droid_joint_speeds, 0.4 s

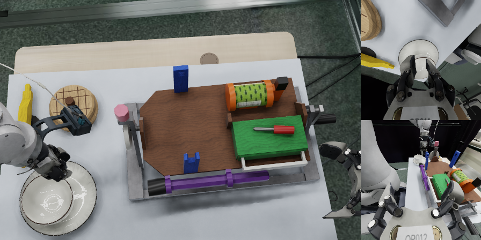R joints -4 6 -21 -112 -48 -57 -34, 299 -205 247, 13 99 -9, 99 -13 0, 125. L joints -9 -28 32 -96 -5 -28 -56, 388 297 119, -4 -26 -96, -80 -58 19, 24. Camera 129 62 1014, 37 -3 -93, -7 -100 0

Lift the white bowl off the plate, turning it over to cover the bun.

[0.00, 0.00, 0.00, 0.00, 0.00, 0.00, 0.00, 0.00, 0.03, -0.26, 0.04, 0.40, 0.46, -0.95, -0.08, 0.80]
